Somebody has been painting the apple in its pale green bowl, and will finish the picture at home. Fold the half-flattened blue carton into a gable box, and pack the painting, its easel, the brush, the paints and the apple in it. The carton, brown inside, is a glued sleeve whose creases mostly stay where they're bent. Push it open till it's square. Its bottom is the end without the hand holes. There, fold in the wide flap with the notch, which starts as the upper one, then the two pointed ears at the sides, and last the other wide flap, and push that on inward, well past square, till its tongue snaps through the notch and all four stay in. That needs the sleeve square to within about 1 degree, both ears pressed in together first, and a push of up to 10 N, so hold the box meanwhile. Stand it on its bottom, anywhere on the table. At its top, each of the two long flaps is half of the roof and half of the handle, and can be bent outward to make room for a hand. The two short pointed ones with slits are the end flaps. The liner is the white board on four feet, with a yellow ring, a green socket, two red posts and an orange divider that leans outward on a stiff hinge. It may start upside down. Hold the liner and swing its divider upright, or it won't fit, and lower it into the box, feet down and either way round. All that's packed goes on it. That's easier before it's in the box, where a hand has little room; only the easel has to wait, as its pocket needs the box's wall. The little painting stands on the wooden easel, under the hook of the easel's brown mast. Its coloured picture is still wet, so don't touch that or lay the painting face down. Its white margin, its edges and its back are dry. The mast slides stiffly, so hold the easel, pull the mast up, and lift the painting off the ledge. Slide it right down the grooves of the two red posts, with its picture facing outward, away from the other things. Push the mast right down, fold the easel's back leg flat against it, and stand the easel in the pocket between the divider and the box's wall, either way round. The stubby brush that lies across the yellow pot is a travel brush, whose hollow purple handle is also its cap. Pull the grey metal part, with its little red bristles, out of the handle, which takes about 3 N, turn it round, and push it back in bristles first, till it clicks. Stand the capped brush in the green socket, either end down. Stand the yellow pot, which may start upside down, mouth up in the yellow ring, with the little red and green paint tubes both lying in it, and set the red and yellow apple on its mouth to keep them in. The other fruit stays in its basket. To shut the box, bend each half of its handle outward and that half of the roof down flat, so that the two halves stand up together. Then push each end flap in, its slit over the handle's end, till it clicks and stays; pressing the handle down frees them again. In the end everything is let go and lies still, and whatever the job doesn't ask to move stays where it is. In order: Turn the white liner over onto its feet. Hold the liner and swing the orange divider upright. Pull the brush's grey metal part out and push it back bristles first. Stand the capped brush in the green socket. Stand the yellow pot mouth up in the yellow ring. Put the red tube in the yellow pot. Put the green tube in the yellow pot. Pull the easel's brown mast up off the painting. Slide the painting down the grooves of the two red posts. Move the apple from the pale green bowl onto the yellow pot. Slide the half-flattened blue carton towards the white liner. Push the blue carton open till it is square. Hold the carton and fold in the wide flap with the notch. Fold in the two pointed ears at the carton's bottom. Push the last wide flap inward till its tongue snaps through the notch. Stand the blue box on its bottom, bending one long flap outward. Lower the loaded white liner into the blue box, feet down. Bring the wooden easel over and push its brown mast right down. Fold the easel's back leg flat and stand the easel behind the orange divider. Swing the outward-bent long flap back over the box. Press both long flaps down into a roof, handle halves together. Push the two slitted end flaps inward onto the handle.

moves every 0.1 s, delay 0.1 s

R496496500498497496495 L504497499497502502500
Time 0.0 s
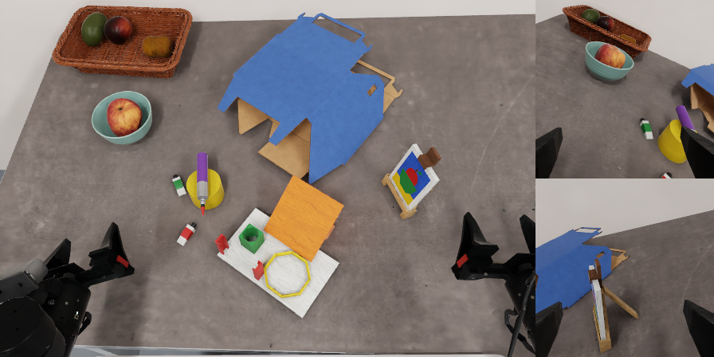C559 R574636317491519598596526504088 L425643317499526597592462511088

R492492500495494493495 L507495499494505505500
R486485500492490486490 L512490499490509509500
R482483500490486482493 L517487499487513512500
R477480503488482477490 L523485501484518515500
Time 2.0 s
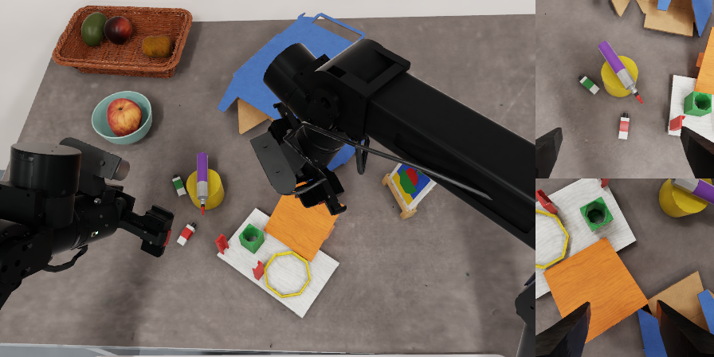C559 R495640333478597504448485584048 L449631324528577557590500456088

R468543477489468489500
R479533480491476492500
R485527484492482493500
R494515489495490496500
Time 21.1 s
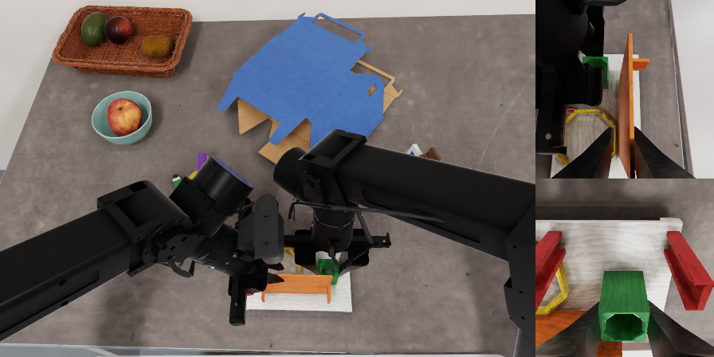C559 R517666307499596473600500497030 L496648301556583495497496400013

L498500505
L498500504
L499500503
L499500503
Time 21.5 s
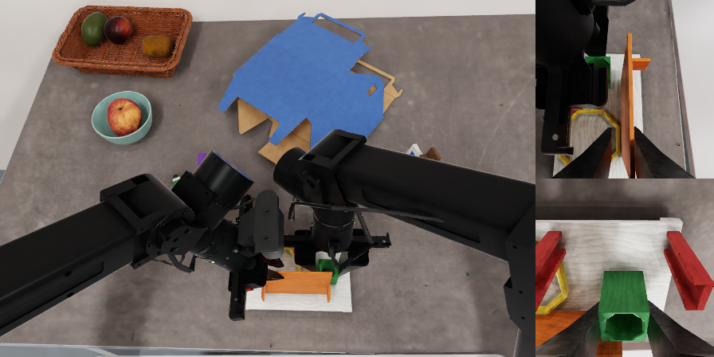C559 R517666307499596473600500496030 L496648302556582494496495400013

L499500504
L499500503
L499500503
L499500503
L499500503
L499500503
L499500502
L499500502
L499500502
L499500502
L499500502
L499500502
L498486499502498500500
L496471497504497500500
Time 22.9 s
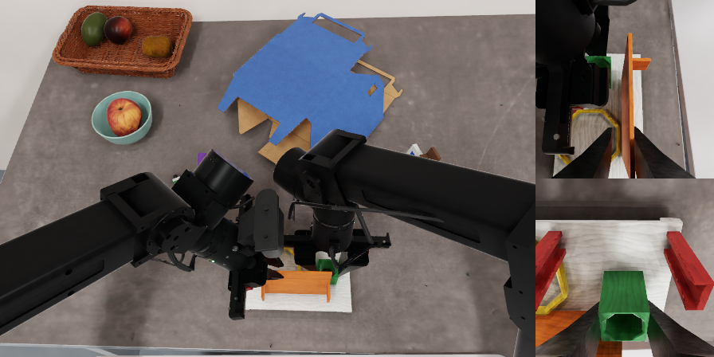C559 R516666307498596473600500496030 L495647302555583495497496400013

L497464494504497499500
R500498493 L492474502501491498500
R498494486500500500490 L484487509498486498500
R496494480500499500490 L477497508494483498500
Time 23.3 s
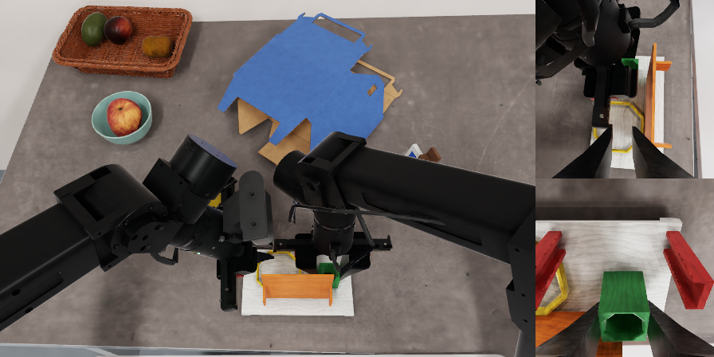C559 R517665303501596471600498499030 L490636308555583512512506401013

R493496480501499502490 L477499506494483498500
R493502492503501503490 L478498506495483497500
R492506503503502504490 L479498506495483496500
R492505508503503504490 L478498505496483496500
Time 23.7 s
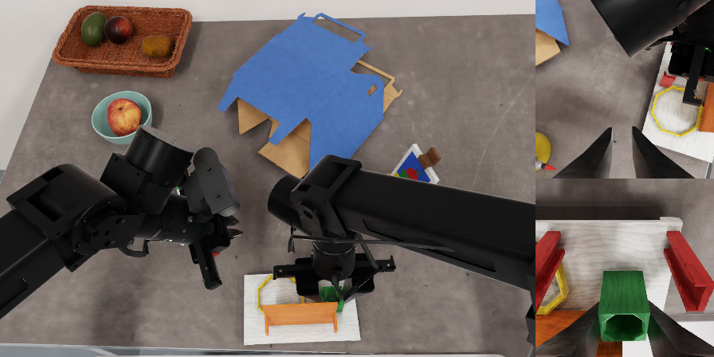C559 R517665296503595469600498502030 L479635316549583527540506408013

R492504509504502503490 L478498504496483495500
R493503510504502502490 L478498503496483495500
R493502510504502502490 L479498503497483494500
R493502510504502502514 L479499502497483494500
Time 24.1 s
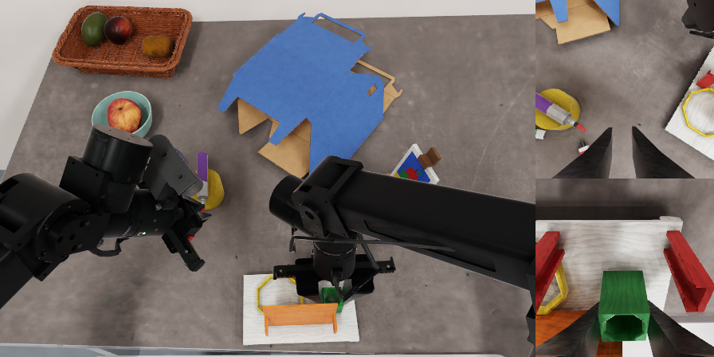C559 R517665296502595468600498502030 L467633321542581541563506423013

R494503510504502502513 L480499501497484494500
R495501508503502502510 L491500497497492495500
R497499505502502502500 L493501496497493495500
R498498503 L493501496498492494500
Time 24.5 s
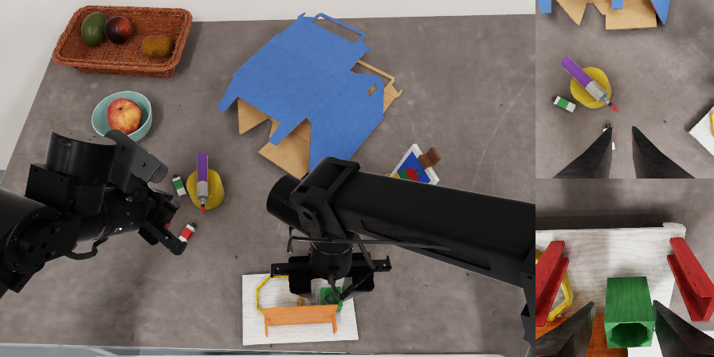C559 R516666297501596471600499501042 L458632324535580550577506437013

R498498502 L491501496498492494500
L499502495498497495500
L502502494497498495500
L502502494497498495500
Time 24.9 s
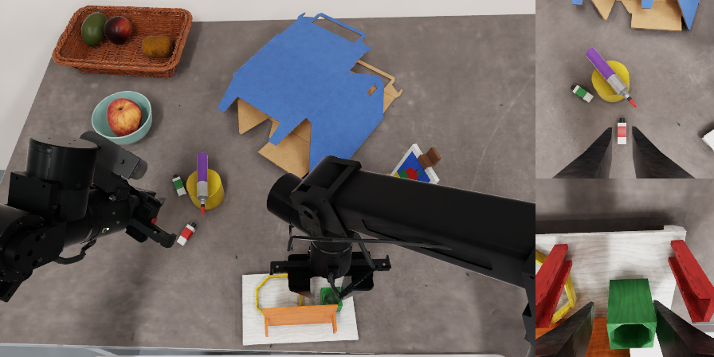C559 R516666298500596472600500500042 L453632325530578555585505447013

L501502494498498495500
L502502494498499495500
L503502494498499495500
L503502494498499496500
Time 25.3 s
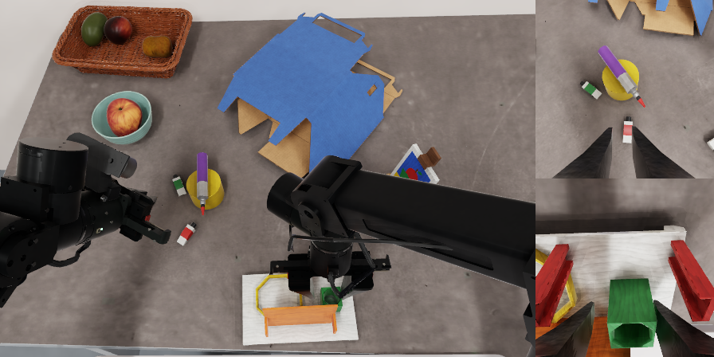C559 R516666298500596472600500500042 L449631325526577558589504455013

L503502494498499496500
L505503494497501496500
L508504494497503496500
L511504493497505496500
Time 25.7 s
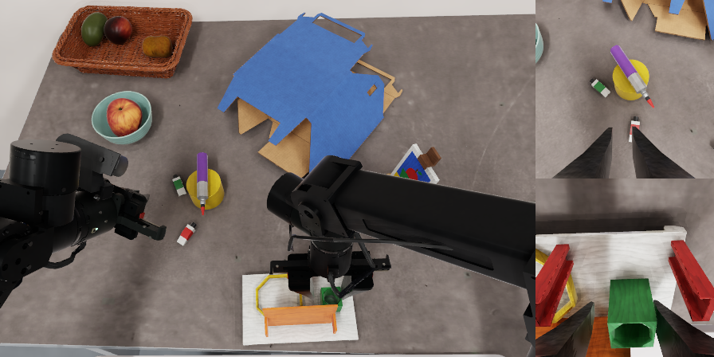C559 R516666298500596472600500500042 L447631326523577560591504459013

L511504493497505496500
L511503493497505496500
L512504493497505496500
L509503494498504497500
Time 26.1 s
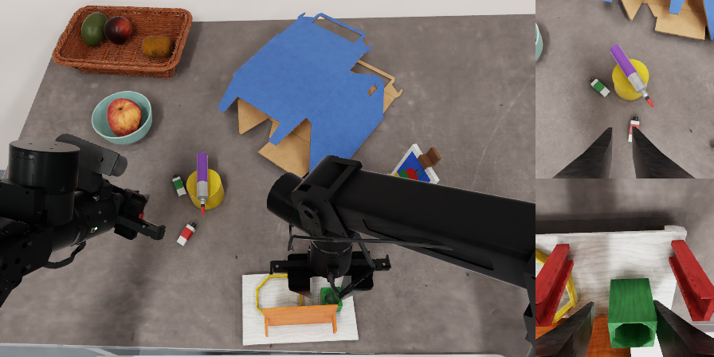C559 R516666298500596472600500500042 L448631325525577559591502458013

L506502496498503498500
L503501497
L502500498
hold
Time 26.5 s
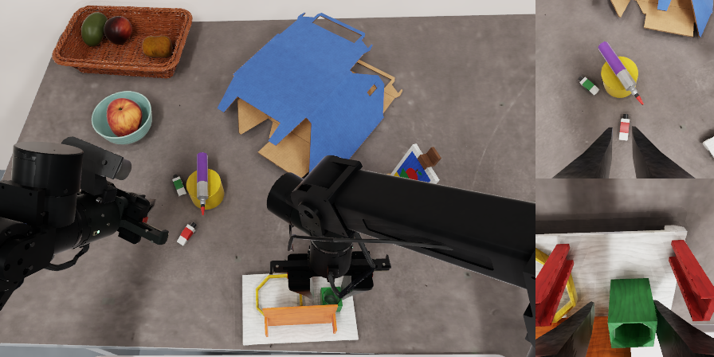C559 R516666298500596472600500500042 L449632324528577557590500456013

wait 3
R501491502 L501499502500504503500
R501482504 L501500503501507506500
R503472506501499501500 L502501506501513511506
R506467506 L502501507501518515506
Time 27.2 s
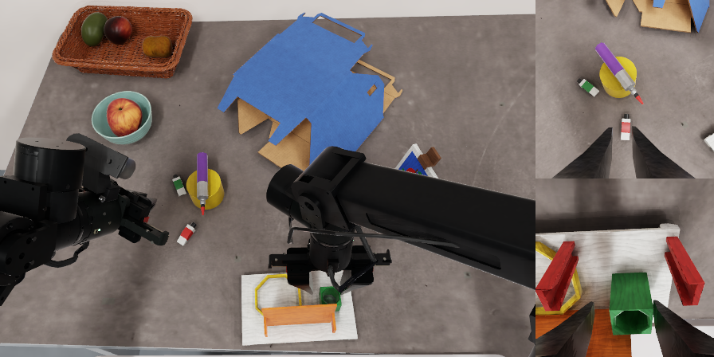C559 R515660300498596473600501499042 L450632325528579554585506448015

R516465508506496505500 L502502509501524519509
R526467510511493509500 L502504509501527521506
R534468514517491512500 L503505510500531523507
R535471516520490512500 L504506511500534524505
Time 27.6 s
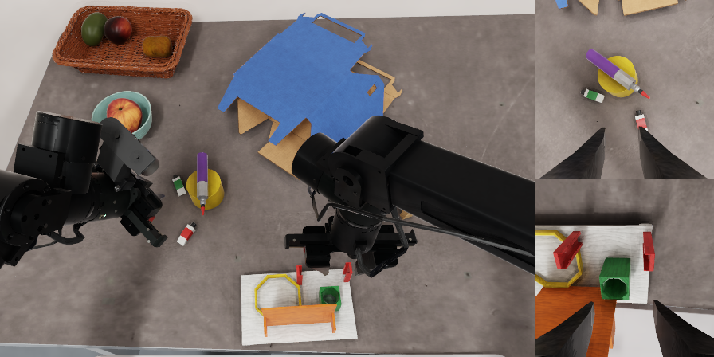C559 R523646304488598485599513504042 L452632329525585546560524424025

R539471520527488511500 L504507511500536523508
R542471523531487510500 L504509511499537522506
R545474526536487506500 L505509511499538521507
R545477527538488502500 L505511510498539520505
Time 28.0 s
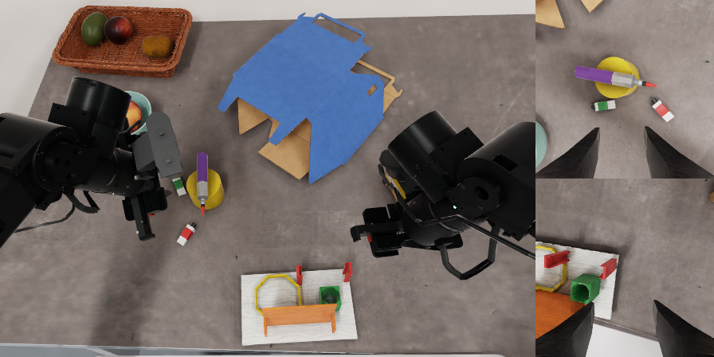C559 R540635311474595518595522522042 L454635335520592535512533406034

R539483525535490498500 L504512509497539519507
R534487524531492495500 L505513508496540518505
R525493519524493494500 L505515507496540517500
R518496516519495494500 L505515507495541516500
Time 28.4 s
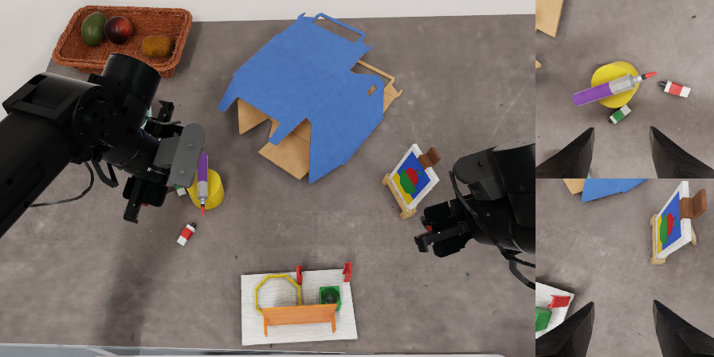C559 R554631317475583550593507536042 L457639339514596524460528413040

R508497510512496497500 L504516506494541515500
R502496506507498499500 L505517505493541514500
R499497504503499500500 L505519504492541512500
R498498503 L504519503492541511500
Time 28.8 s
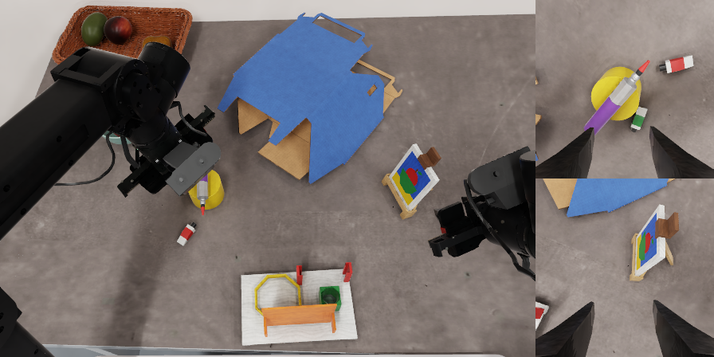C559 R556630319476579557593501538042 L460644344508599513419514444040

R498498503 L502518501492538510500
R498497503 L502517499492534509500
R499498502 L501514498492526507500
R499498501 L499511497493520506500
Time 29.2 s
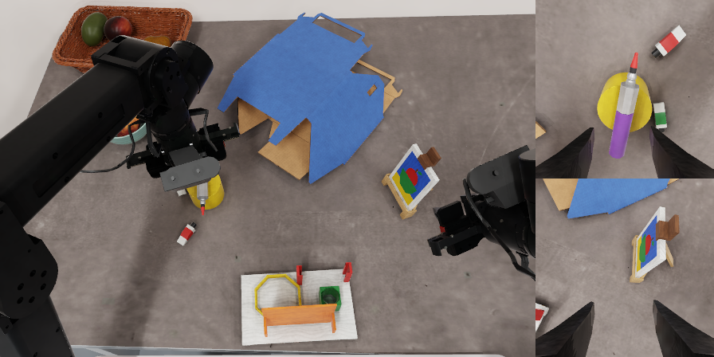C559 R556630320476578557592501538042 L462649346503600504402503482040

R500499501 L497507496495511504500
L496505495496504503500
L496504495497501502500
L496504494497500502500
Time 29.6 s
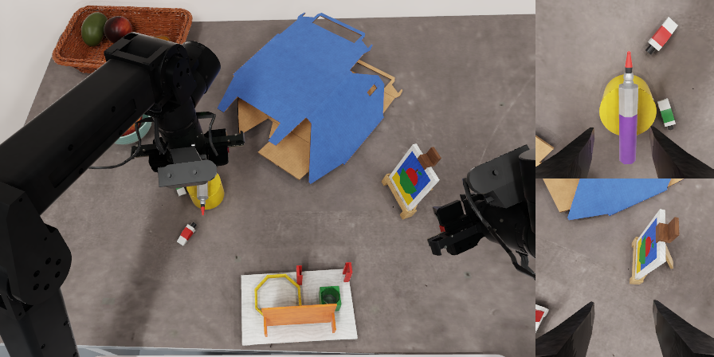C559 R556630320475578558592501539042 L463650347501600502400502491040

L496504494497500502500
L496504495497500502500
L497503496497500502500
L498502497
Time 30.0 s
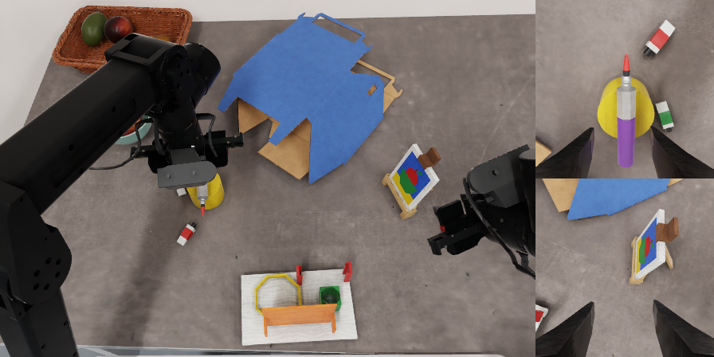C559 R556630320476578558592501538042 L462651345500600500400500491040

hold
hold
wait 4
L499511500
L499520500501500500500
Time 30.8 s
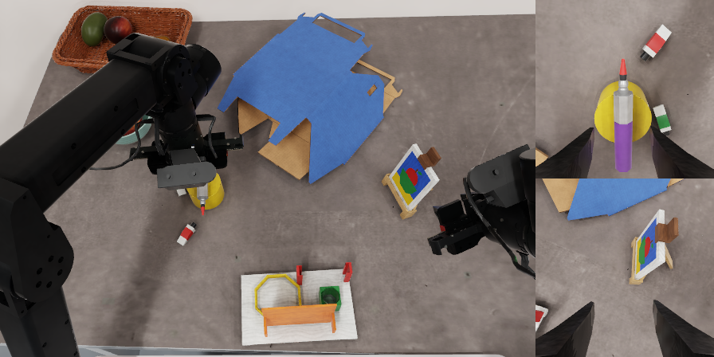C559 R556630320475578558592501538042 L462652345499600499400499491040

L499522502
L500512504
L500510503
L500511502
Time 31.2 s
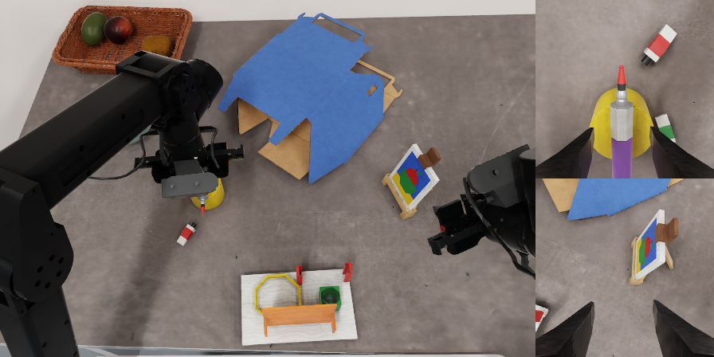C559 R556630320475578558592501538042 L461658345499600500400499491040

L500511501
L500510502
L500509501
L500509501
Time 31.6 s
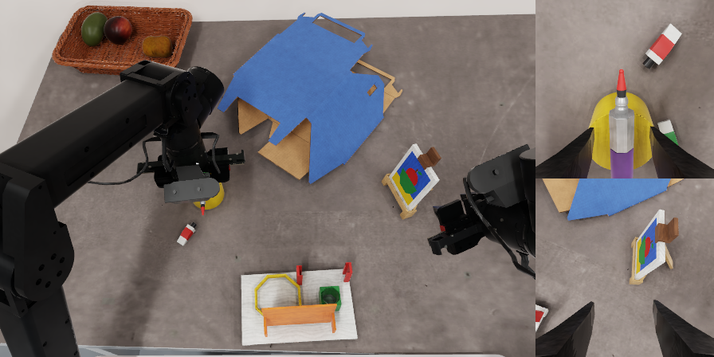C559 R556630320475578558592501538042 L461661345499600500400499491040

L500509501
L500508501
L500505501501499499468
L500502501501499499468
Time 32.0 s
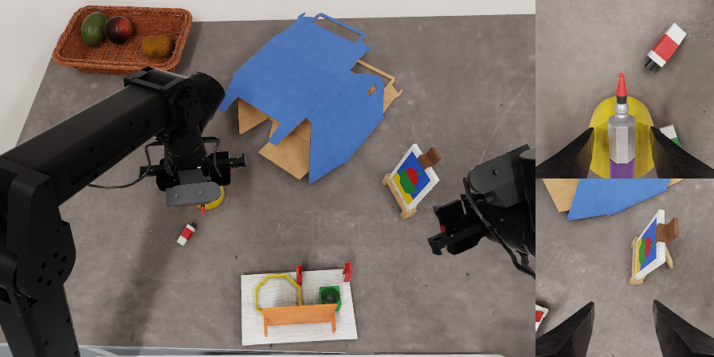C559 R556630320475578558592501538042 L461664345499600500400499491028

L500501501500499499481
L500500501500500499491
L500500501500500499491
L501500501500500500491
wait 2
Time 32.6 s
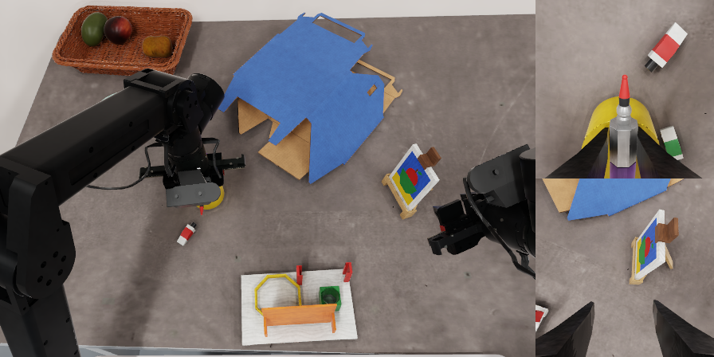C559 R556630320475578558592501538042 L461664345500600500400500490019

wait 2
R489493500503497501500 L500491500
R478486501506493502500 L500482499
R462474502510490504500 L500473499500497499490
R453467503512488506500 L501469498500495499490
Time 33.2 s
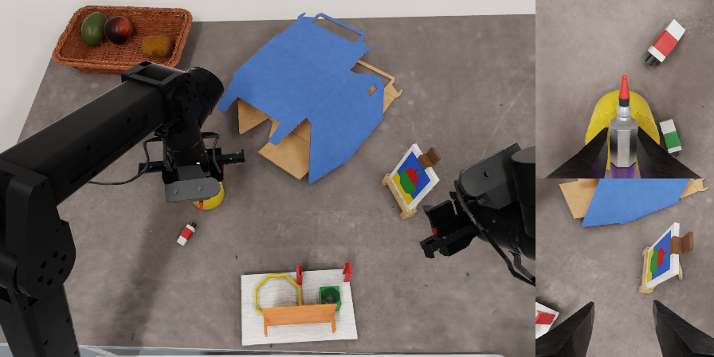C559 R548625320468574560588500547042 L461659346500600500401500490019

R448463504513487508500 L504476498501486497490
R448464504512487508500 L507485497501479495490
R454467503511488508500 L512492498500471493490
R459471503509490508500 L515493499501466491490
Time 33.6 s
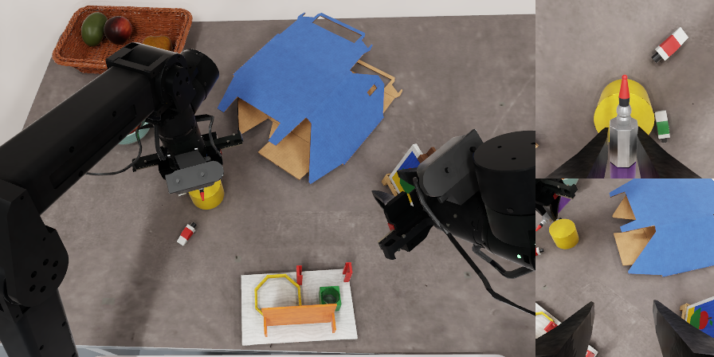C559 R528612321449560562577499564042 L463652346504600502406504468018

R469478502507493507500 L517493500501461489490
R476483502505494505500 L518492501500458488490
R488491501502497503500 L519492502499456487490
R495495500 L519492501498456486490
